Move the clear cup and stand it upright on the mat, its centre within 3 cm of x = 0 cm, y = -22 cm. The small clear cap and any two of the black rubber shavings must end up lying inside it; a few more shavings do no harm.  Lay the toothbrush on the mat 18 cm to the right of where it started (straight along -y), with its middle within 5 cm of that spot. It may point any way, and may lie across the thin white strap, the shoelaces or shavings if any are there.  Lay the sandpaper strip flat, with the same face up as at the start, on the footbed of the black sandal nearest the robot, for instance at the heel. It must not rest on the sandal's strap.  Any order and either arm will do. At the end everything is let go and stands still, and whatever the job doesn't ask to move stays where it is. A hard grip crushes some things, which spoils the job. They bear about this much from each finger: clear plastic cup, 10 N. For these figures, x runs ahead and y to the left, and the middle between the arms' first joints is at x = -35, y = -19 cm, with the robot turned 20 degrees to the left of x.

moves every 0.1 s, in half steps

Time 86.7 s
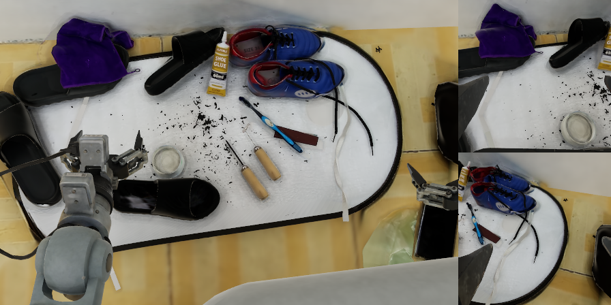C576 R588744315471557577593500536102e629652183 L446746325500559581600499500102e438689176

L506514499492500499482
L514530497484500500482
L532562497468498501487
L547590495452496499500e419522609
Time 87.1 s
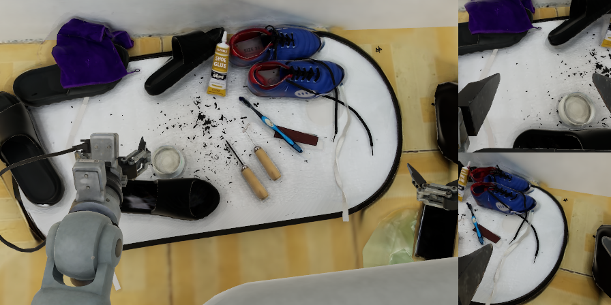C576 R588744315471557577593500536102e629652183 L451756324499573569600498503084e436691184

L559600498446498497500e324492682
L553620491435504504500e325474732
L554634483429504507500e377468755
L544638480427502509500e433466759
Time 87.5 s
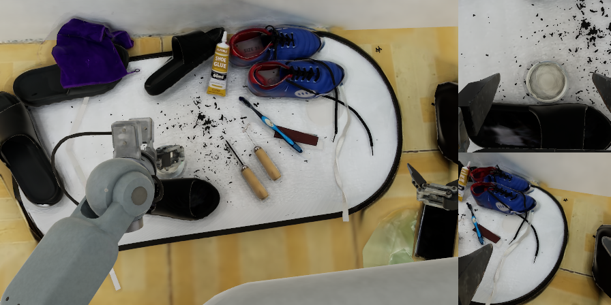C576 R588744315471557577593500536102e629652183 L465775322504592539600494504084e415690216

L517606488443502512500e472468702
L494570499463502512500e496474640
L491528511487502507500
L496508504
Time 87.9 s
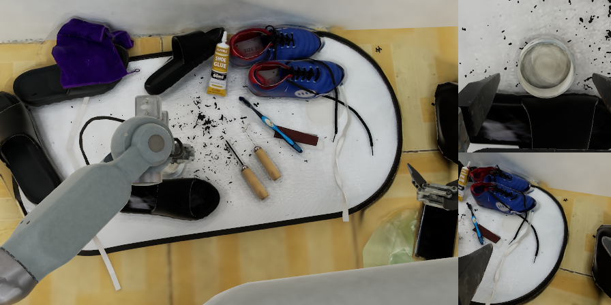C576 R588744315471557577593500536102e629652183 L466787321499598518600500504084e412686241

hold
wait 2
L502512502
L504524502
L502540500e501492528
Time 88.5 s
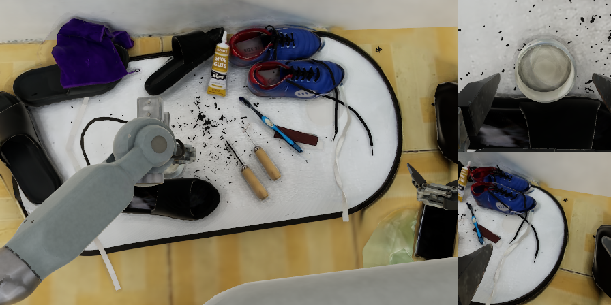C576 R588744315471557577593500536102e629652183 L467790322500598518600500504084e413687242

L500548500e498488536
L492530499
L492520497
L502520502e497488528
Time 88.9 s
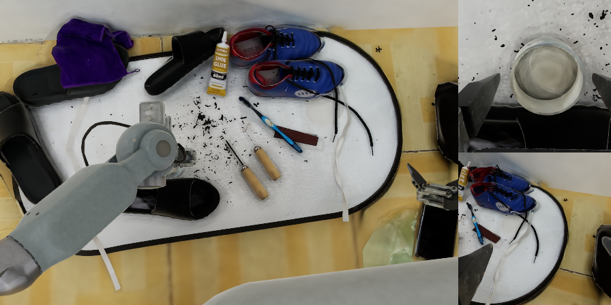C576 R588744315471557577593500536102e629652183 L467796321500598518600500504084e413685246

L500516500498500500495e495486526
L492506501500500502495
L494500501500500502495
L498500498500500502495
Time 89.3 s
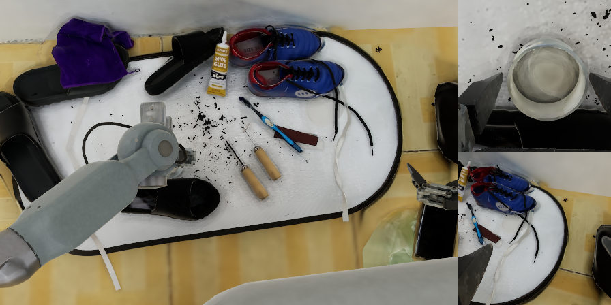C576 R588744315471557577593500536102e629652183 L466797322499599517600501504079e412684248

L500500498500500500495
L502500498500500498495
L500500498500500500495
L498500500500500502495
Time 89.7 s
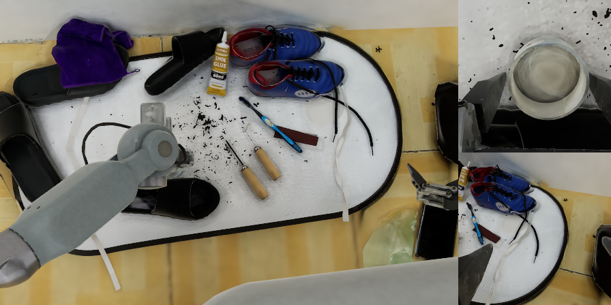C576 R588744315471557577593500536102e629652183 L466797321499599517600501504073e412684248

L500500500500500500495
L502500500500500498495
L500500500500500500495
L498500500500500502495
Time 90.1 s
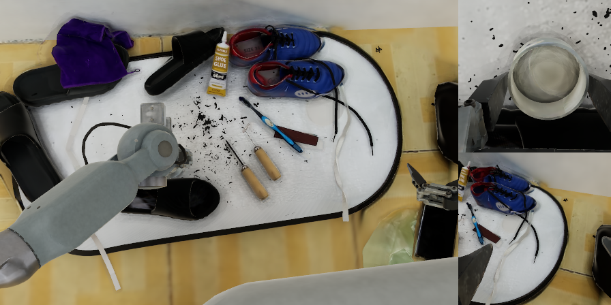C576 R588744315471557577593500536102e629652183 L466797321499599517600501504067e412684248

L500500500500500500495
hold
hold
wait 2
L500486502
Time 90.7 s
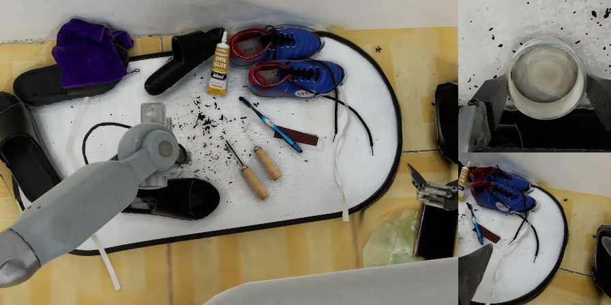C576 R588744315471557577593500536102e629652183 L467797321499599517600500504064e412683249

L500470504
L501460508e478474520
L503458510e475468528
L499474510
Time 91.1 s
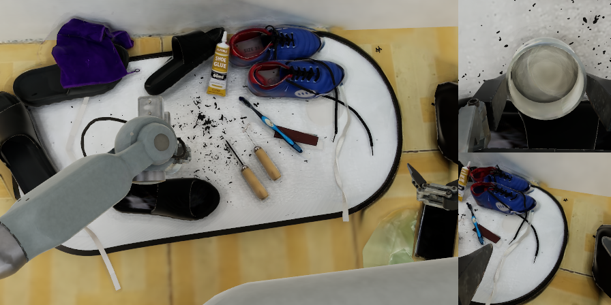C576 R588744315471557577593500536102e629652183 L467790322499599517600500505064e409680251

L502492504
hold
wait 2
L514498501500502500500
L530496503500504500500
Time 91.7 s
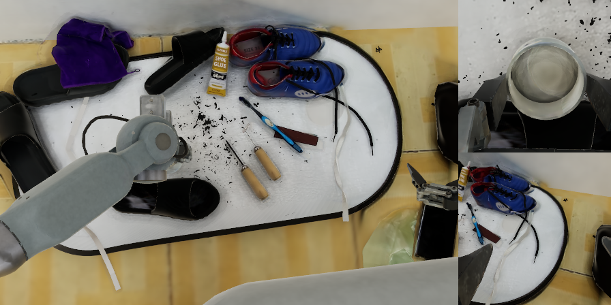C576 R588744315471557577593500536102e629652183 L468790323499599517600501504064e410679253

L572492505500512500500
L600490504500516500500e543504554
L623490496500518498500e552504559
L619492492500520502500
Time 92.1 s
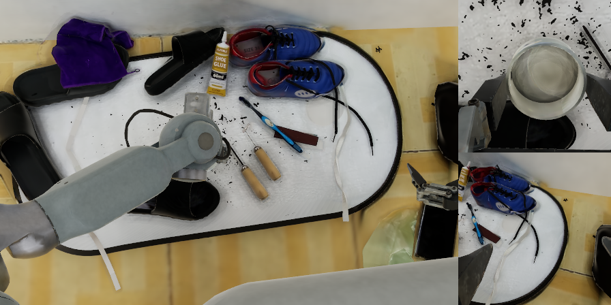C576 R588744315471557577593500536102e629652183 L489788322501599517600500493064e419681261

L623498480500520500500
L625500474500520500500
L620504469500520502500e575510539
L624504468500520500500e580504544
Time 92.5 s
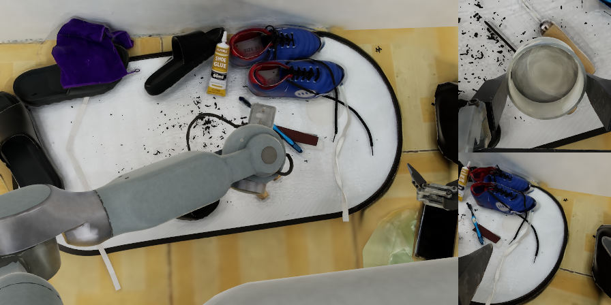C576 R588744315471557577593500536102e629652183 L515787317504599517598500479064e434685268

L617502473500520500500
L617504473500518500500
L601512476500516502500
L581522478500514502500e574496521
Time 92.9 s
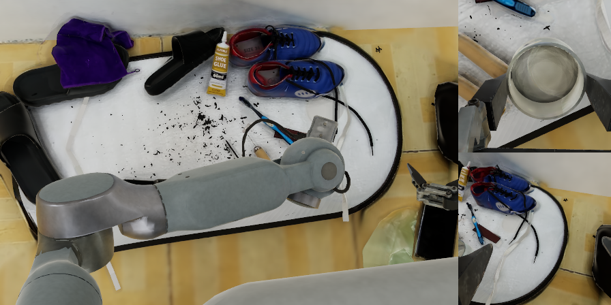C576 R588744315471557577593500536102e629652183 L538788311506598516594500466064e451687272

L539540488500506502500e550492519
L510552501
L494544503
L496528500
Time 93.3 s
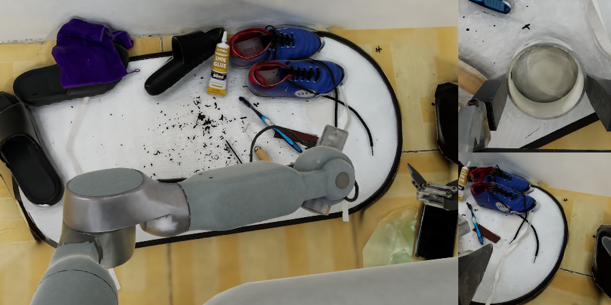C576 R588744315471557577593500536102e629652183 L541796311506598516594501465064e458686274

L500512498500500500514
L500506500500500500514
L500502498500500500510e501494506
L500502500
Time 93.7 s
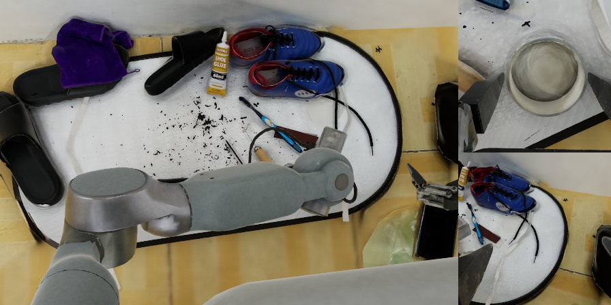C576 R588744315471557577593500536102e629652183 L541798310505599516594501465077e458686274

hold
L504500500
hold
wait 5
L500490500
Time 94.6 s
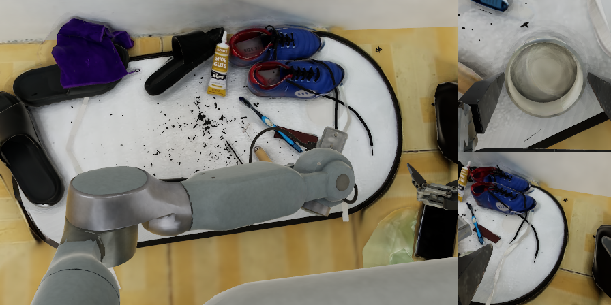C576 R588744315471557577593500536102e629652183 L541797310505598516594501465077e458686275

L500482500
L500462502
L500446504
L483436508504498496500
